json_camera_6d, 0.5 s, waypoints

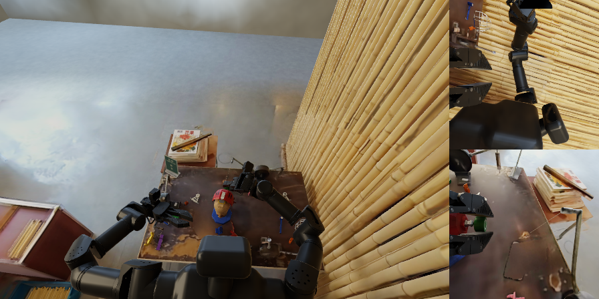R 18 225 1290, -42 23 88, 83 50 27, 29. L -164 325 971, 92 19 -35, -40 47 -79, 25. Camera 1261, 2 -66 -75
{"right": {"position": [0.018, 0.225, 1.290], "rotation": [0.376, -0.837, 0.399, 0.826, 0.497, 0.265], "gripper": 0.029}, "left": {"position": [-0.164, 0.325, 0.971], "rotation": [-0.015, -0.864, -0.503, -0.395, 0.467, -0.791], "gripper": 0.025}}

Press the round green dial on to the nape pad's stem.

{"right": {"position": [0.018, 0.227, 1.288], "rotation": [0.376, -0.837, 0.397, 0.827, 0.497, 0.264], "gripper": 0.000}, "left": {"position": [-0.164, 0.324, 0.971], "rotation": [-0.014, -0.866, -0.500, -0.394, 0.464, -0.793], "gripper": 0.026}}
